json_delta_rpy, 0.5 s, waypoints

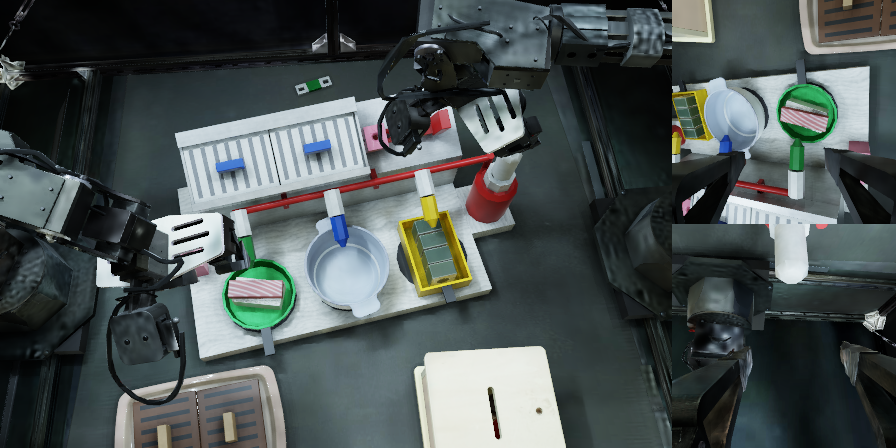R 95 -210 255, 9 -58 -81, 99 15 0, 61. L -51 154 202, 4 -36 -93, -4 93 -36, 62. Camera -283 18 805, 42 0 -91, -5 -100 -2

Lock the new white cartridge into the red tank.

{"done": true}
